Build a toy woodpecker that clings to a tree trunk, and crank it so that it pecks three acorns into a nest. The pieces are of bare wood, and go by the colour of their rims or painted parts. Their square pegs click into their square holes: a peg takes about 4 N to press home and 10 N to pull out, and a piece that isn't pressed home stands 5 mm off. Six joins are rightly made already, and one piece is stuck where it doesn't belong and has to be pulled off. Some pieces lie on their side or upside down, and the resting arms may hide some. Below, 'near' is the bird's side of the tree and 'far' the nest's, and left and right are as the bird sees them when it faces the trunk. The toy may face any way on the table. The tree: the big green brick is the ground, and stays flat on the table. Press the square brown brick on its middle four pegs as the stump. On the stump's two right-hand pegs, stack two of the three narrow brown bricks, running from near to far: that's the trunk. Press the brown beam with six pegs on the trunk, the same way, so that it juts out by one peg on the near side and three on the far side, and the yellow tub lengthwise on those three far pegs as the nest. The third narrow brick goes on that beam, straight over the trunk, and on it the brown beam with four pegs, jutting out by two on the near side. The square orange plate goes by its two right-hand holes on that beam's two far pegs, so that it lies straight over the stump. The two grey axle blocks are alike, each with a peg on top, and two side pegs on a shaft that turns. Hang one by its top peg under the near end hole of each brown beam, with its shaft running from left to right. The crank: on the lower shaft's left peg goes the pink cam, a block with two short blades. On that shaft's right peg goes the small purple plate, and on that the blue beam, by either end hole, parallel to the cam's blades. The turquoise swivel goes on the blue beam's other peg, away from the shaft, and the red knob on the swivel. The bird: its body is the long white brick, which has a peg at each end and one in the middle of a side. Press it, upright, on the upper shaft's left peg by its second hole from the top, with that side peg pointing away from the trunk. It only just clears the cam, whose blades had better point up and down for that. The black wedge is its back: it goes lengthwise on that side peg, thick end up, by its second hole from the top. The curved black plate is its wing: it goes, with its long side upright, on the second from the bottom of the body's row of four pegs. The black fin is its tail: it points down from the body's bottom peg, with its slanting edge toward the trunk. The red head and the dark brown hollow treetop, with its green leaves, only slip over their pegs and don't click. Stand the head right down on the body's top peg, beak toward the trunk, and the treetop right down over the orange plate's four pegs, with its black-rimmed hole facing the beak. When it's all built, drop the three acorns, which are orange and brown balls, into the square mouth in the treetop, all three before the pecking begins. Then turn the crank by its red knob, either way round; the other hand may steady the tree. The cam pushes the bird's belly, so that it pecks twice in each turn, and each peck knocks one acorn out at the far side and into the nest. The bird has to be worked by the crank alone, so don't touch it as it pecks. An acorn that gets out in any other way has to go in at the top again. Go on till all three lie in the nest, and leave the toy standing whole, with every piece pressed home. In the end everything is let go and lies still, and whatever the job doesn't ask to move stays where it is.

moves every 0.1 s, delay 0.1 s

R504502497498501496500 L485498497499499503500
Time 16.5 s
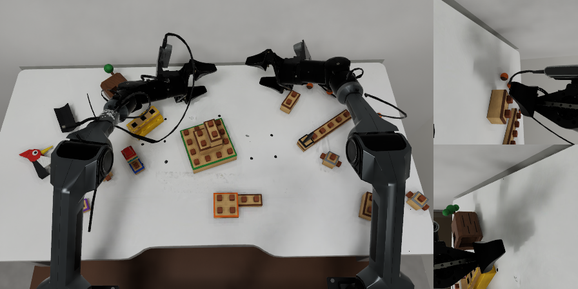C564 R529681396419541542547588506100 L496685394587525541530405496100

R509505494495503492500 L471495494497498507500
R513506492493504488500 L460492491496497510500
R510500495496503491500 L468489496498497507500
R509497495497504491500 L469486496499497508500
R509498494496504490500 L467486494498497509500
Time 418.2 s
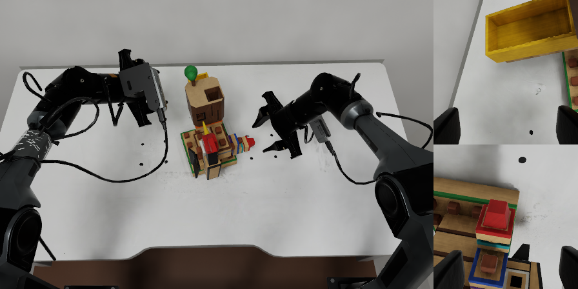C564 R529678341452588499537520409060 L470653362550571551524544414065

R496508507498505502500
R496508505499504502500
R495508504500503501500
R495509503
R496509501
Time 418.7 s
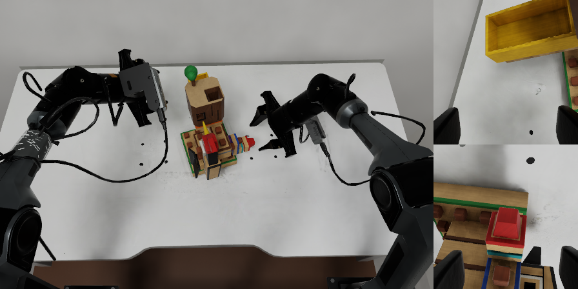C564 R528680343450587500533519407060 L470653362550571551524544414065

R497507500
R498505499
R499505499
R499505499
R499505499
R499504498
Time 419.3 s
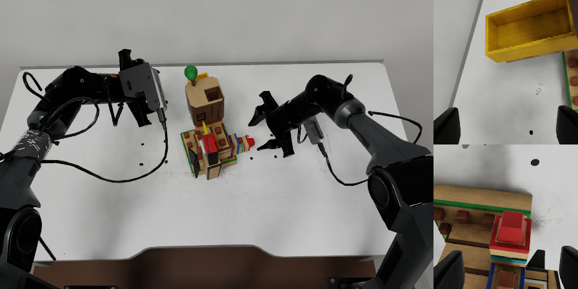C564 R527682344450587501532519407060 L470653362550571551524544414065

R499503498
hold
hold
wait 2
R496508501499500501500
R492514501
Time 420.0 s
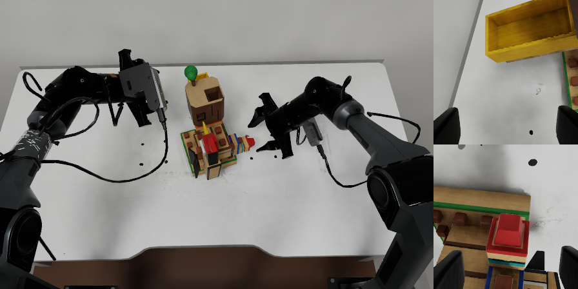C564 R526683343450587500531518407060 L470653362550571551524544414065

R492514501
R492513500
R492511500
R493510500
R495507500
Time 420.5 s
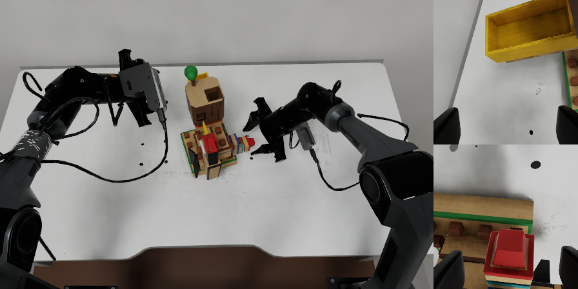C564 R523688343449586499530517406060 L470653362550571551524544414065

R496505501
R496505501
R496507501
R495507501
R496506500
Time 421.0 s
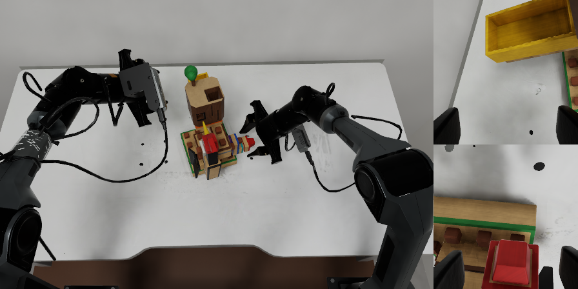C564 R521691343449586499530517406060 L470653362550571551524544414065

R497504500501499500460
R499502500501499500460
R500501500501499500460
R500500500501499500468
R500500500501499500468
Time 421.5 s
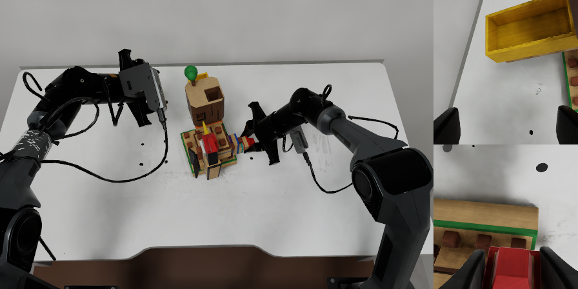C564 R520692343449586500530517406033 L470653362550571551524544414065

R500500500500499500468
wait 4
R502499495
R504499489
R505497485
R506494483
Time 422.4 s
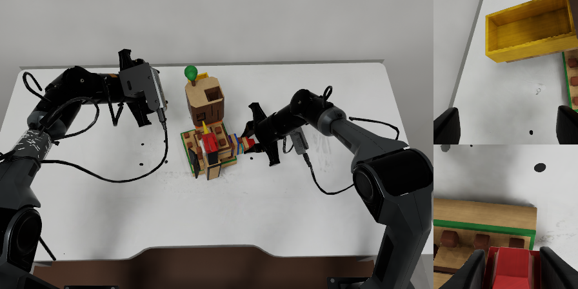C564 R521692342449586500530518406033 L470653362550571551524544414065

R506490483
R505487484
R504484487
R504482489
R503479492
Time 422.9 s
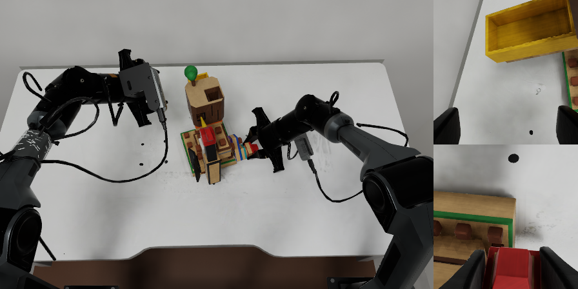C564 R522690337449586500530518406033 L470653362550571551524544414065

R502476494
R501475498
R500474501
R498474506
R497473510
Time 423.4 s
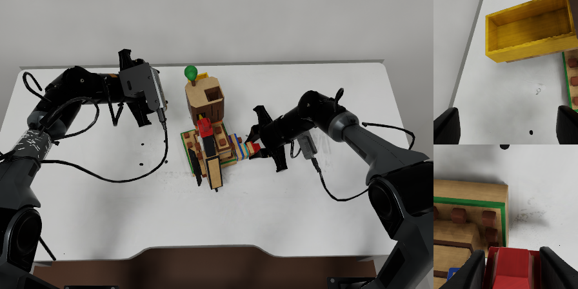C564 R523685336450587498531516406033 L470653362550571551524544414065

R496474514
R494476517502502502490
R493481519502503502490
R493487520501503501490
R493494519
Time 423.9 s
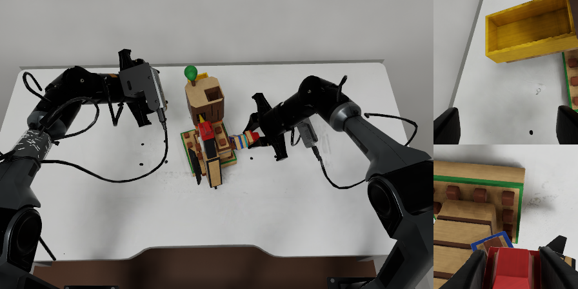C564 R522677340449586499532518407033 L470653362550571551524544414065

R494499517
R497500510
R497501508
R498502507
R498503508
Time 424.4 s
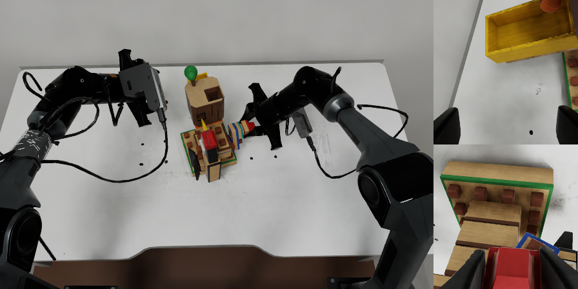C564 R519677347449586501530519407033 L470653362550571551524544414065

R498501505
R499501504
R499502504
R498504505
R498504505
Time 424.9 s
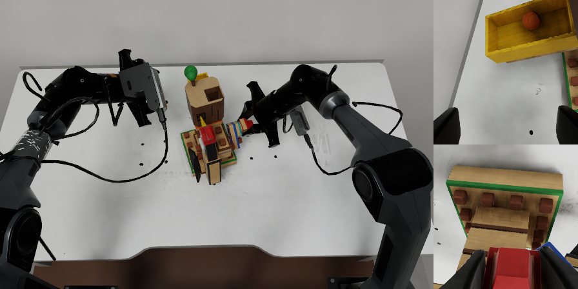C564 R519679349449586500530518406033 L470653362550571551524544414065

R499502503
hold
R500498501
R500498501
R500498501
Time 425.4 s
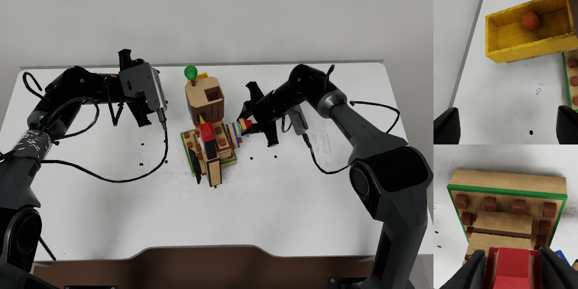C564 R518681350449586500530518406033 L470653362550571551524544414065

R500498501
R500498500
R500498500
R500498500
R500498500
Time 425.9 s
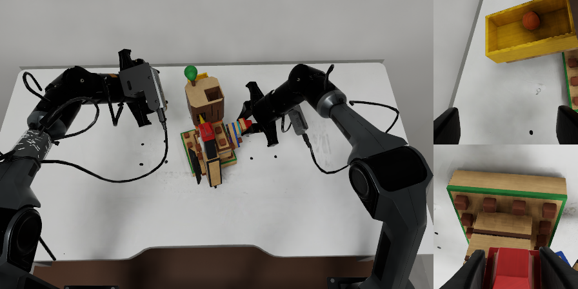C564 R518681350449586500530517406032 L470653362550571551524544414065

R500498500
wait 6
R499504502
R498509504
R499514505
R499519504
R499523501
R500525498
R502526494
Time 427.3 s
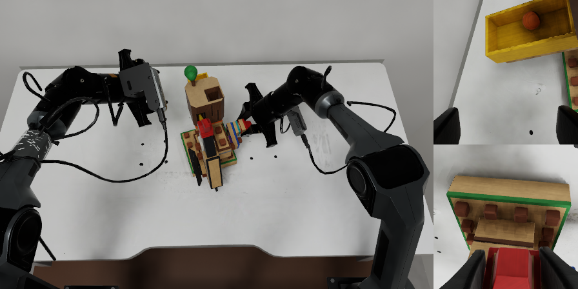C564 R518684351449586500530518406032 L470653362550571551524544414065

R503526490
R504524486
R505521484
R506515482
R506509482
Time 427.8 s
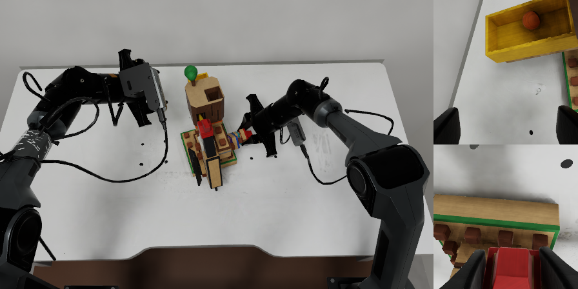C564 R519691347450586500530517406032 L470653362550571551524544414065

R505504482
R505501482
R505498483
R505495484
R505492485
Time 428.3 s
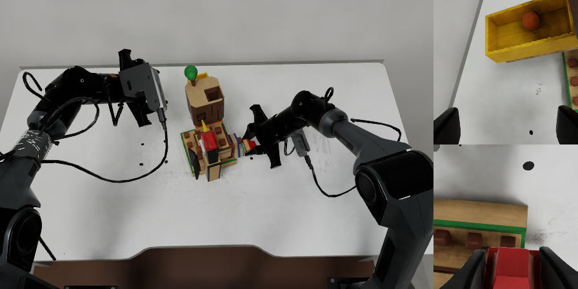C564 R521692340450586499530517406032 L470653362550571551524544414065

R504490487
R503487490
R503485491
R502483494
R501481496
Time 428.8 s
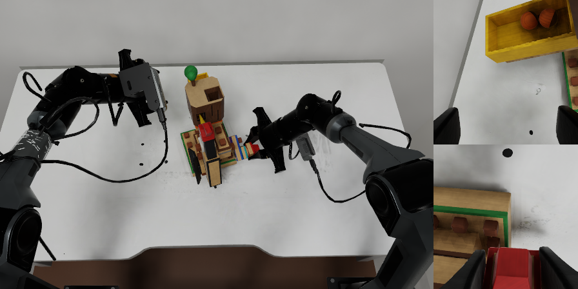C564 R523687336450586500530517406032 L470653362550571551524544414065

R500481500
R499481503
R498481507
R497482510
R496484513
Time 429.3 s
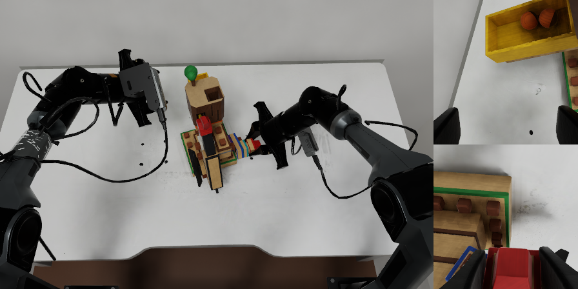C564 R523681336450587499530517406032 L470653362550571551524544414065

R496487514
R496493514
R496497512
R495499514
R495501515
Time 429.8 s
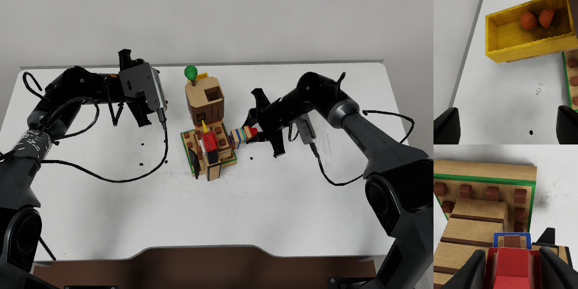C564 R521676343449586501530518406032 L470653362550571551524544414065

R495504516
R495506516
R495510515
R496512514
R497515512
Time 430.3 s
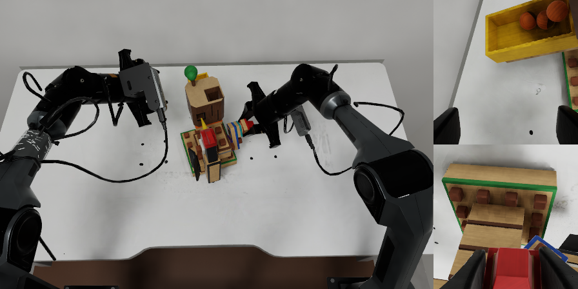C564 R519678348450586500531517406032 L470653362550571551524544414065

R497517510
R498520507
R498522504
R500524501
R501525497
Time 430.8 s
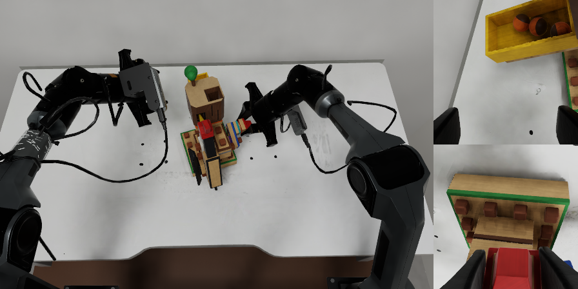C564 R518683351450586500530517406032 L470653362550571551524544414065

R502526493
R503526490
R503521491
R503517489
R503514488
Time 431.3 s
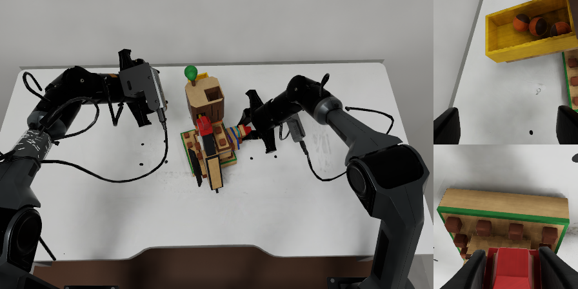C564 R519689350449586501529519406032 L470653362550571551524544414065

R504513488
R503508492
R502505492
R502503492
R503503490
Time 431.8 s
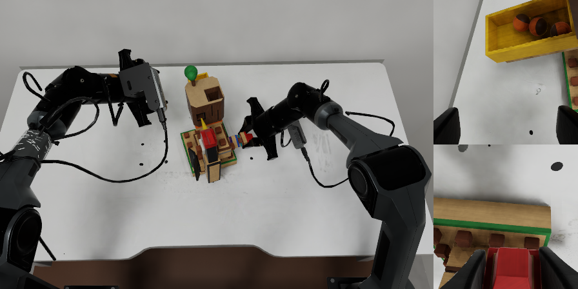C564 R520692346450586500529517406032 L470653362550571551524544414065

R503504490
R503503492
R502502496
R501501498
R501501498
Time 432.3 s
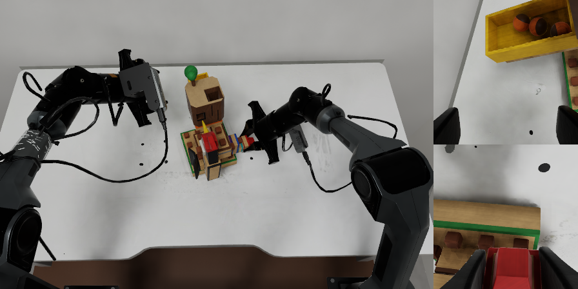C564 R520692344450586500529517406032 L470653362550571551524544414065

R501501498
R501501498
R500501498
hold
hold
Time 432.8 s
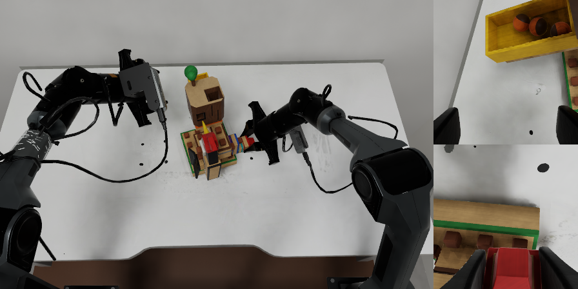C564 R520692344449586500530517406032 L470653362550571551524544414065

hold
hold
R500501500500500500526
R500501500500500500526
R500501500500500500522
hold
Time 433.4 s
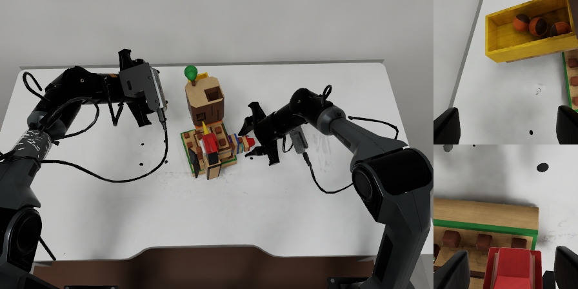C564 R520692343449586500530518406055 L470653362550571551524544414065

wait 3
R506491500
R511483500
R515475499
R518473499
R523470503503504500500
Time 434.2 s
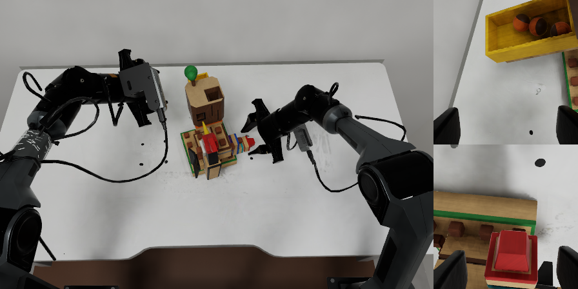C564 R523688343449586501530518406057 L470653362550571551524544414065

R527468507507508501500
R530468509510512502500
R531470510511513503500
R521481509508509502500
R511490506504505501500
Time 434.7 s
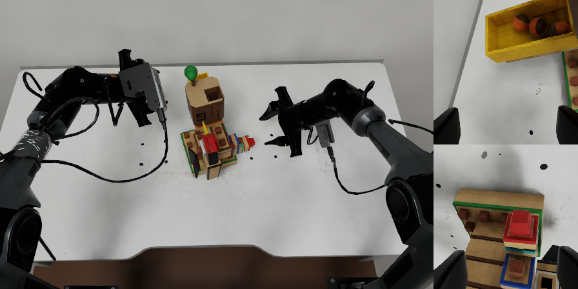C564 R533675345447584515518528406057 L470653362550571551524544414065

R504497503
hold
hold
hold
hold
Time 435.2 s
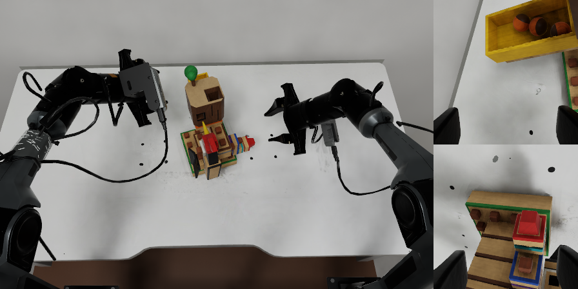C564 R535674346447583518516530406057 L470653362550571550524544414065

hold
hold
hold
hold
hold
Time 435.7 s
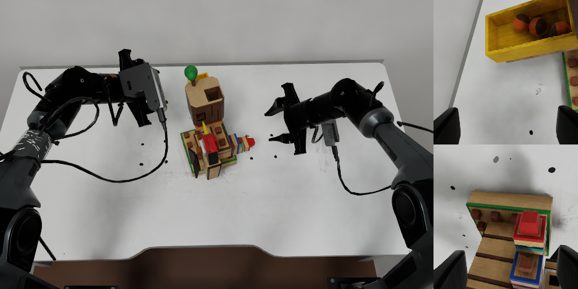C564 R535674346447583518516530406057 L470653362550571550524544414065

hold
hold
hold
hold
hold
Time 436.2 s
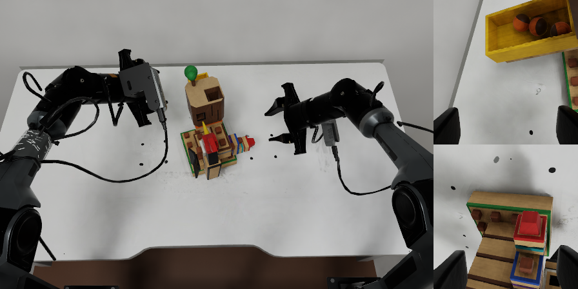C564 R535674346447583518516530406057 L470653362550571550524544414065

done
